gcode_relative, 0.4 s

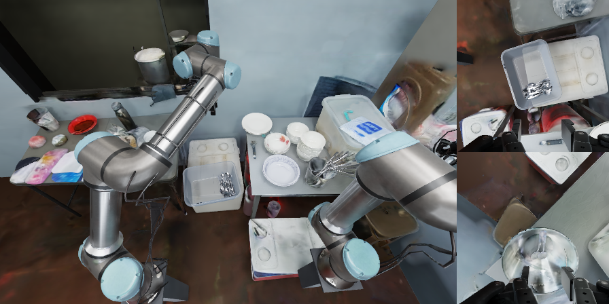R 312 -870 312, 16 -20 -97, 76 65 0, 42. L 628 72 388, 0 0 -100, 99 -17 0, 52. Camera -97 50 971, 62 -3 -78, -7 -100 -1

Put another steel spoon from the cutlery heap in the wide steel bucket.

T1 G91 G1 X0.3 Y-0.3 Z0.4 A0.0 B0.0 C0.0 S42.1
T2 G91 G1 X0.0 Y0.0 Z0.0 A0.0 B0.0 C0.0 S52.1
